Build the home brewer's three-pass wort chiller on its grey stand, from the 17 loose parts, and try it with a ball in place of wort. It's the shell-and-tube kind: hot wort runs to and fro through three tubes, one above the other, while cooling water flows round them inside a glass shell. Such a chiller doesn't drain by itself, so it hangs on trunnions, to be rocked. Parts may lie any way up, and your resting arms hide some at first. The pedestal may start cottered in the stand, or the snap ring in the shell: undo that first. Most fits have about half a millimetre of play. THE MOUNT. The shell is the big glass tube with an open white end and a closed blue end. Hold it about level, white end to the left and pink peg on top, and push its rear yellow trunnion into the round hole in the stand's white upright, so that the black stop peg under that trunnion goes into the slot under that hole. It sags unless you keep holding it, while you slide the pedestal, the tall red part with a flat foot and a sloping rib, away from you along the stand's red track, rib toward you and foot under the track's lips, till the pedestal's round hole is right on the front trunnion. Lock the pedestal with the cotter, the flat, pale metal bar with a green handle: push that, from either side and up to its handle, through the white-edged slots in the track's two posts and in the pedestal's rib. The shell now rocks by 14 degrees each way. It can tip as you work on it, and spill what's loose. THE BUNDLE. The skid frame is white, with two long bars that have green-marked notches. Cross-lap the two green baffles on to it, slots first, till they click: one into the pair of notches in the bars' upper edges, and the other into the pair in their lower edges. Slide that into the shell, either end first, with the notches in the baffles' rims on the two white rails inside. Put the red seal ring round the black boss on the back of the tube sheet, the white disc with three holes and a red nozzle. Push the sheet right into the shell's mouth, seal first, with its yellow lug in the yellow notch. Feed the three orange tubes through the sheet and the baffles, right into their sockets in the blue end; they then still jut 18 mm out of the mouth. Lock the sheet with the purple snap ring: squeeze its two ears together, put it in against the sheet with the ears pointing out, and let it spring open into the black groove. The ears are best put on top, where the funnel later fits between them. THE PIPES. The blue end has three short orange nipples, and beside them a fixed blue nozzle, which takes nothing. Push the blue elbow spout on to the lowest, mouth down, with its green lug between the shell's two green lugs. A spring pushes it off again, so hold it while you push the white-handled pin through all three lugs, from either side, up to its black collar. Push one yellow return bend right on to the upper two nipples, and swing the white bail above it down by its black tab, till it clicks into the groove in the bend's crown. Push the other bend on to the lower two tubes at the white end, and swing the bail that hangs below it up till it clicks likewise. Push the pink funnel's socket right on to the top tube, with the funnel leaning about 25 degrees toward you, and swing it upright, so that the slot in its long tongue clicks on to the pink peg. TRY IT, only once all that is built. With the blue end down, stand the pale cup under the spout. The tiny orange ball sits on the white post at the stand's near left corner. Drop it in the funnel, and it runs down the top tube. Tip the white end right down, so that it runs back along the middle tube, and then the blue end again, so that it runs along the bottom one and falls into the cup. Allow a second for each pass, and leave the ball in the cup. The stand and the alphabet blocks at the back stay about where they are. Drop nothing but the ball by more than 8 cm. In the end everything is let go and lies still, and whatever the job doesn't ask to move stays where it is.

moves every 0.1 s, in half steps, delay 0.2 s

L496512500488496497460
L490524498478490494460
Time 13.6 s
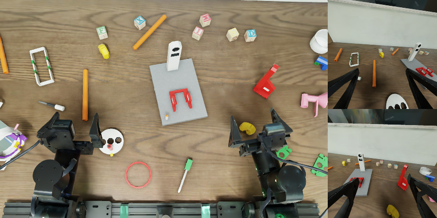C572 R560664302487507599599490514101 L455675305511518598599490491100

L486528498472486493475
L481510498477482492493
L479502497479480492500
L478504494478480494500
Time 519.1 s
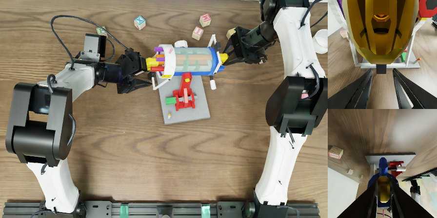C572 R554684353446583488519498402022 L497699337585551509512497401044

hold
hold
L500500500500500500495
L500500500500500500495
L500500500500500500494
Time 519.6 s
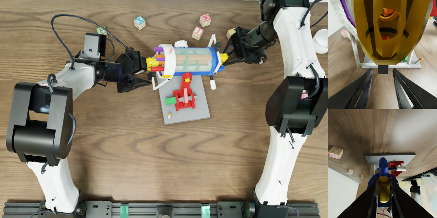C572 R554684353446583488519498402022 L497699337585552510513497401041

L500500500500500500494
L500500500500500500494
L500500500500500500494
L500500500500500500494
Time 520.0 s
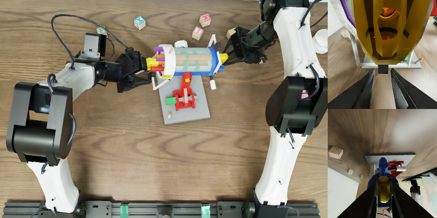C572 R554684353446583488519498402022 L497699337585552510513497401034

L500500500500500500494
L500500500500500500494
L500500500500500500494
L500500500500500500494
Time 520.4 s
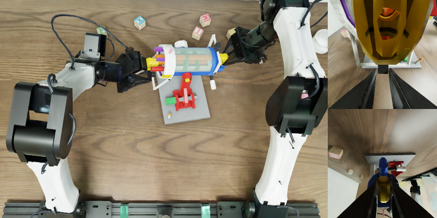C572 R554684353446583488519498402022 L497699337585552510513497401025

L500500500500500500494
L500500500500500500494
L500498500500500500494
L500500500500500500495
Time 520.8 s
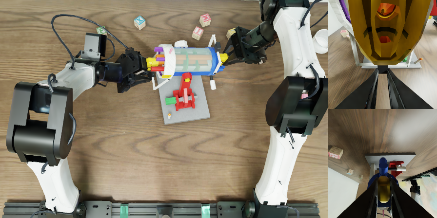C572 R554684353446583488519498402022 L497699337585552509513497401020

L500500500500500500495
L500500500500500500507
hold
hold
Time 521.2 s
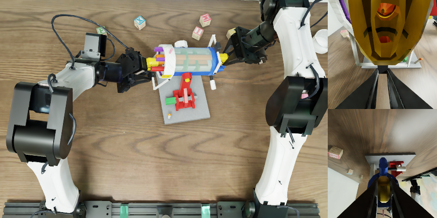C572 R554684353446583488519498402022 L497699337585552509513497401019

hold
L482472500504500495500
L465444503508498493500
L461432499508500493500
L456420499511500492500
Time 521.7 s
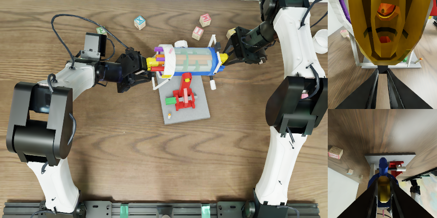C572 R554684353446583488519498402022 L496699337585552509512497401020

R504500502 L460414501513500491500
R506500501 L466410502513500491500
R506500501 L471406501513498491500
R506500501 L475404501514498489500
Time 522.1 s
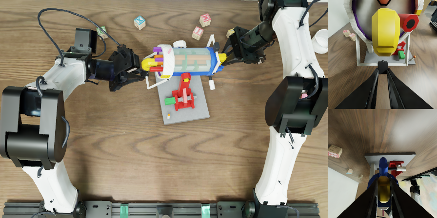C572 R553684353446583488520498402022 L490693336584553508512496401020

R504500500 L481402502512500488500
R504500500 L487400500511500490500
R504500500 L498408499510502487500
R504500500 L510416494510502487500
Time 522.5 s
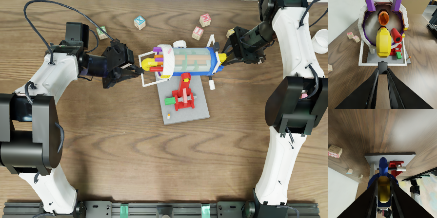C572 R553684353446583488520499402022 L487686335584554508513495401020

R504500500 L513420495510502487500
R504500500 L513420495510502487500
R504500500 L511420496509502486500
R504500500 L512422497509502486500
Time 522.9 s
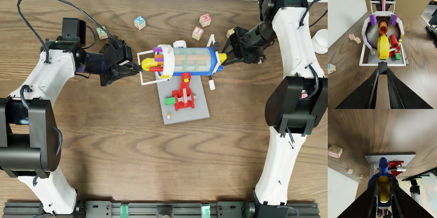C572 R553684353445583488520499402022 L487683335584554509513496401020

L515422496509502486500
L515420496511504485500
L518420495511504485500
L518420495511504485500
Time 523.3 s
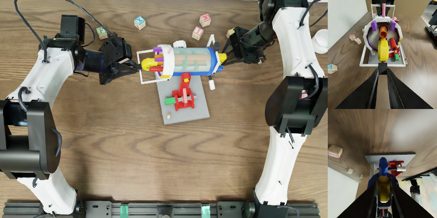C572 R553684353445583488519498402022 L487681335583555508513495401020

L514442498507502490500
L512462503505502494500
L512464503505500494500
L512464503505502494500
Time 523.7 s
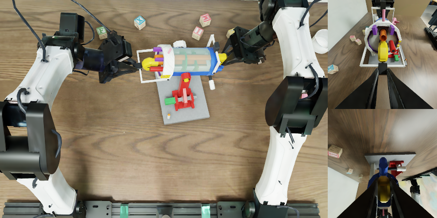C572 R553684353445583488519498402022 L487679336583555508513495401020

L513464502506502492500
L512464503506502492500
L513464502506502492500
L513464502506502492500
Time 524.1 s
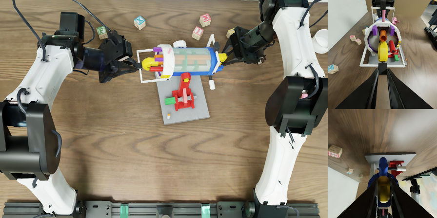C572 R553684353445583488519499402022 L487679336583555508513495401020

L511466501506502492500
L511466501506500492500
L511466501506502492500
L511468501506502492500
L511472501505502494500
L511472501505502494500
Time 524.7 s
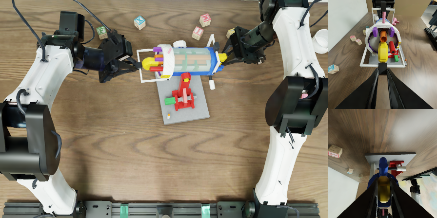C572 R553684353445583488519499402022 L487678336583555509514495401020

L509474500505502494500
L509474500505502494500
L509474500505502494500
L509476500505502494500
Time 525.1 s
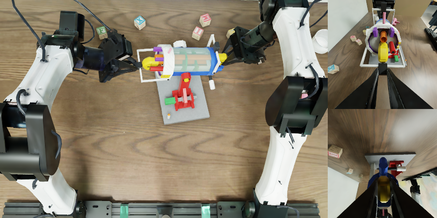C572 R553684353445583488519498402022 L487678336583555509514495401020

L507478499505502494500
L507480499505502494500
L507484499503504495500
L505488498503504495500
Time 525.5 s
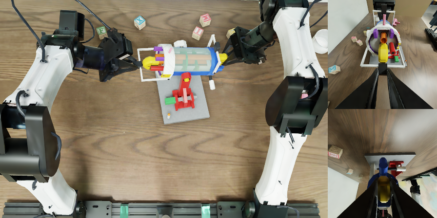C572 R553684353445583488519498402022 L487677336583555510514496401020

L505490498503504495500
L504494497
L504496497
L504496497
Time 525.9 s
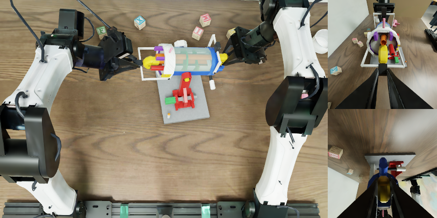C572 R554684353446583488519498402022 L488676336584554510514497401020

L504496497
L504496497
L504496497
L504496497
L504496497
L504496497
L504496497
L504494497
L504490497
L506488496
L506486496
L506484496
L506482496
L506482496
L505488498
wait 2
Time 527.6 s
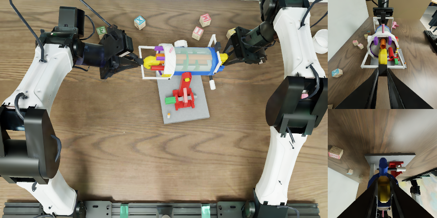C572 R554684353446583488519498402022 L489674337585553510513498401020

hold
hold
hold
hold
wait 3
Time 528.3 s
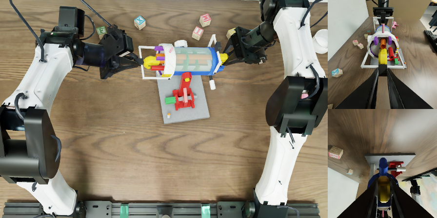C572 R554684353446583488519498402022 L489674337584553510513497401020

hold
hold
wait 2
R497498501500500500514 L501498498499500497516
R497498501500500500506 L501498498499500497516
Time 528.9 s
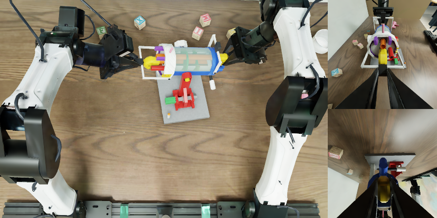C572 R554684353446583488519498402022 L489673336584553510513497401020

L492518498497496505509
R517512506500502491500 L479556503490490517500
R532520507497504488500 L477570507488488521500
R533522505498504486500 L477570507487490523500
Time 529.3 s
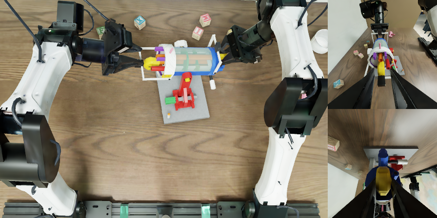C572 R549681352441580488521500402028 L492664336590542508508501400035

R530524503497502488500 L479564508490490522500
R524524500496502489500 L482554509492490521500
R516520499494502493500 L483546507494492517500
R507518499495502496500 L487534509496494514500
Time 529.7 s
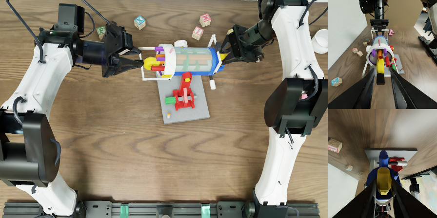C572 R552681353445582489520500402028 L491669335589546507509498400035

R503516499 L489520508498496510500
R499514497 L493510506499498506500
R498512499 L496500505
R498512499 L499496502
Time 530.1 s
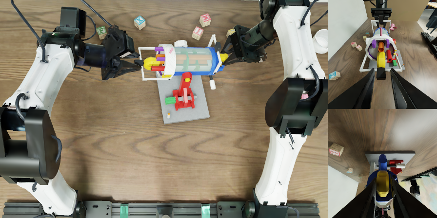C572 R553682353446584489520499402028 L490673336585551508512497401035

R498510499 L499494502
R498506499 L501492503
L501492503
L501492503
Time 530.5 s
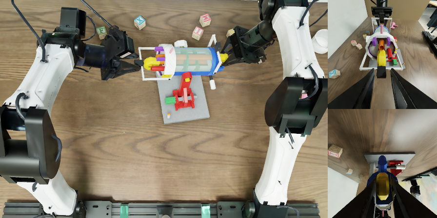C572 R553683353446584488519498402028 L489674335585552508512496401035

L501492503
L501492503
L501494503
hold
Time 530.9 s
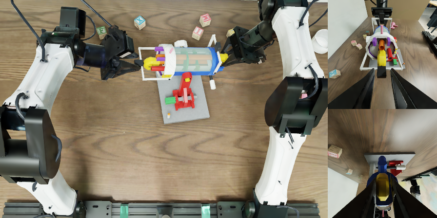C572 R553683353446583487519498402028 L489673336585552508512497401035

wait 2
R513502502
R529506505500502500500
R535506506
R533500509
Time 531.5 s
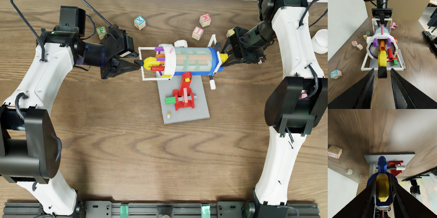C572 R554685353446583487519497402028 L489673336585552509512497401035

R524492509506496496500
R519486511510494494500
R515480514515494492500
R516476517517494488500
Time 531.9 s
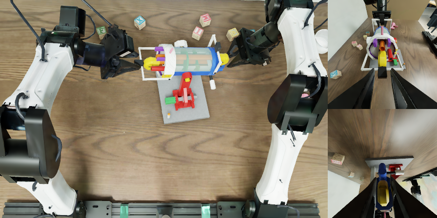C572 R558686354446583488517497402028 L490673336585552508512497401035

R518472518518494484500
R520464523524494483500
R520456527529496481500
R522444528532496480500
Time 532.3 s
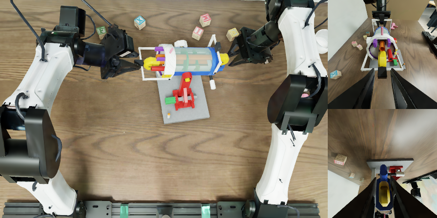C572 R560687355450586489518499402028 L490673336585552508512497401035

R523426522534494474500
R523416517535492472500
R514410502538482467500
R506410487537472464500
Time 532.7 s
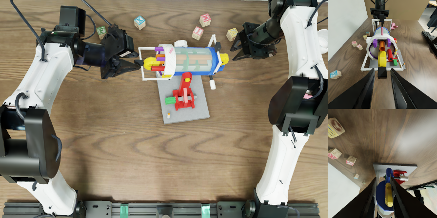C572 R563683360458591500519509402028 L490673336585552508512497401035

R498400457539448454500
R497392437544430445500
R503382415547414434500
R511378403547406425500
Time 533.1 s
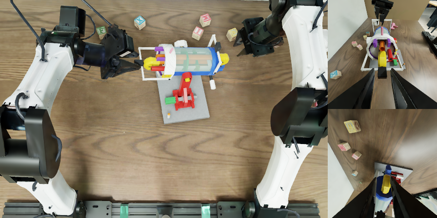C572 R561670353476597509546520413028 L490673336585552508512497401035

R524386394543402419500
R536396391540400415500
R548408390534402410500
R551414392531404406500
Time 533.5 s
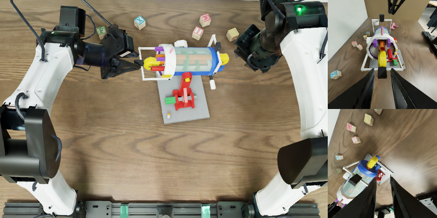C572 R558656337498598522582514445028 L490673336585552508512497401035

R501436470522432426500
R450454545515458450500
R407488593506480469500
R392506597504494482500
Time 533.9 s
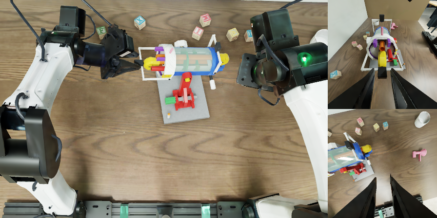C572 R554647328518590539598488483028 L490673336585552508512497401035

R397504577509502491500
R406498562513506495500
R451498543514508498500
R486504535512508497500
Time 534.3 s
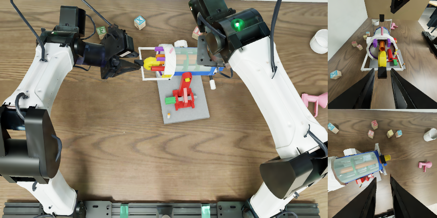C572 R534654342522591536598480490028 L490673336585552508512497401035

R507492523512508497500
R512486512509506495500
R510486507507504494500
R510486507507504494500
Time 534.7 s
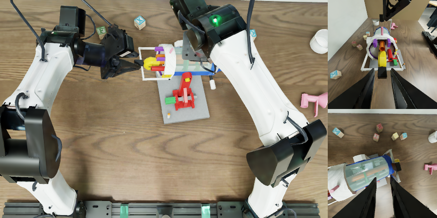C572 R531657346522590538597481488028 L490673336585552508512497401035

R510484507506504496500
R511484505506504496500
R506484505506502496500
R505486504505502498500
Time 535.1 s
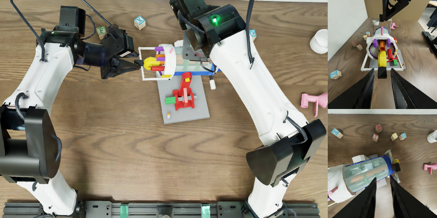C572 R532657346524589538597480487028 L490673336585552508512497401035

R503486504
R502490501
R500492500
R501496498
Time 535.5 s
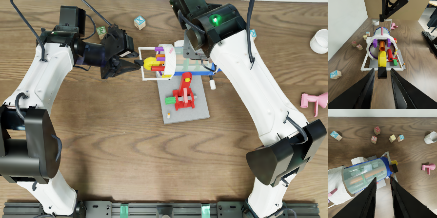C572 R532656347525588540597479485028 L490673336585552508512497401035

R501496498
R501498498
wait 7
R501494498503498504472
R503490499505498509472
R508498502505498509493
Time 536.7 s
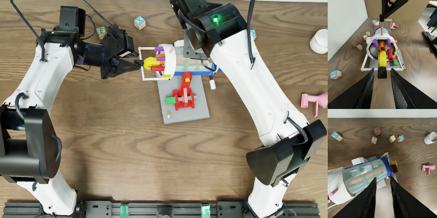C572 R532655347525588540597479485007 L490673336585552508512497401035

R512510503502496505500
R520516505
R527518504497494501500
R535512506497494501500
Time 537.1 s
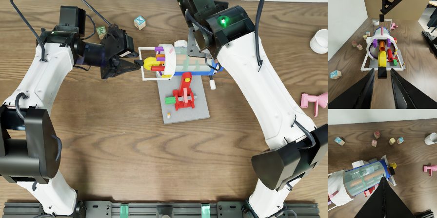C572 R535655348523587543597483483000 L490673336585552508512497401035

R539504507497494501500
R538504509499494502500
R536508508500494500500
R536516508498492499500
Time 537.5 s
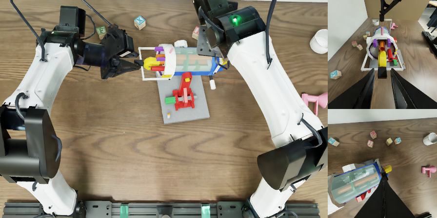C572 R542656351523587543597483482000 L490673336585552508512497401035

R534520507497492501500
R532528507496492500500
R529534505496492500500
R523538502496492500500
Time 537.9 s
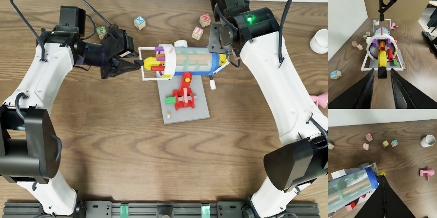C572 R549658353523587544597483482000 L490673336585552508512497401035

R522542500497492501500
R519542498497492501500
R518542495497492501500
R513542495497494501500
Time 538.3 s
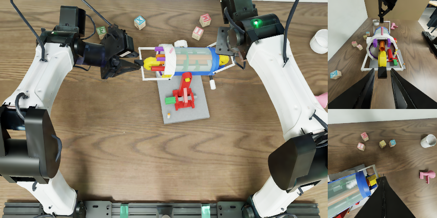C572 R554665355523587544597483483000 L490673336585552508512497401035

R510544494496494503500
R505536494496494503500
R501528494496494503500
R495520496499494502500
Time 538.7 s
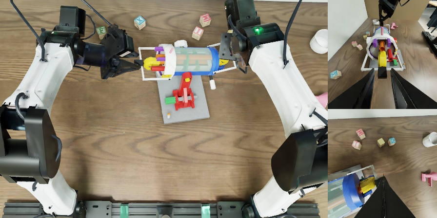C572 R557671355523587543597482483000 L490673336585552508512497401035

R494520495
R492522494497494501500
R490520493497494501500
R487522494499494502500
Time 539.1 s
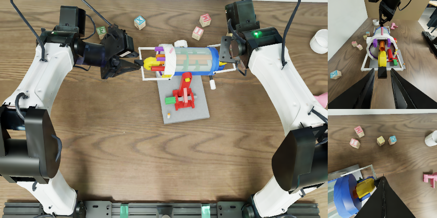C572 R558674355523587543597482484000 L490673336585552508512497401035

R486528493497494501500
R494540490492496498500
R498550490487498494500
R498548490487498494500
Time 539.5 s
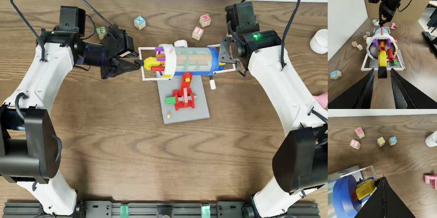C572 R558674355523586545597483483000 L490673336585552508512497401035

R498548490488498497500
R498546490488498497500
R498546490488496497500
R495546491488496497500
R496546489488496497500
R495542491488496497500
R494526495492496498500
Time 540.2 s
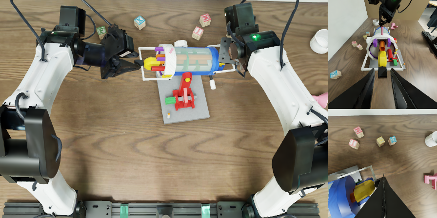C572 R558677355524587544597481483000 L490673336585552508512497401035

R492506498
R489502499
R491502500
R491502500
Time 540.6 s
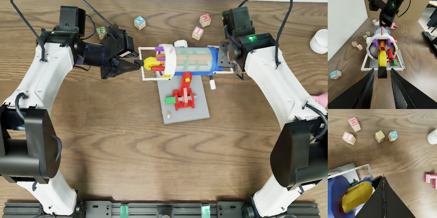C572 R559680355525588541597479485000 L490673336585552508512497401035

R492502498
R494502499
R494502499
R494502499
R494502499
R496502500
R494502499
R496500500
R496500500
R496500500
R496500500
R496500500
R496500500
R496500500
R500470500504500500532 L492496498
R503440499509502500532 L485492499
R501440498508500502519 L479486501
